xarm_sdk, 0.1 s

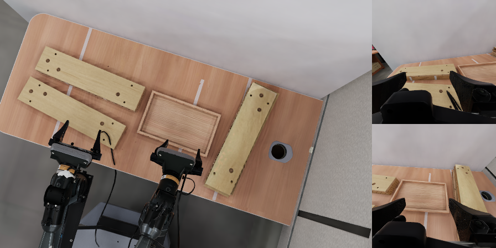R 228 -155 149, 78 0 -63, 4 -100 4, 100. L 180 161 161, 97 7 -25, 4 -99 -13, 100. Camera 137 -197 1521, 12 4 -99, 33 -94 0
right.set_servo_cartesian([228.4, -154.7, 148.7, 176.0, -51.0, 5.4])
right.set_gripper_position(850)
left.set_servo_cartesian([180.2, 161.0, 160.7, -152.8, -73.8, -24.0])
left.set_gripper_position(850)

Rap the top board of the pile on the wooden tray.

right.set_servo_cartesian([255.4, -175.5, 149.2, 176.0, -43.8, 3.0])
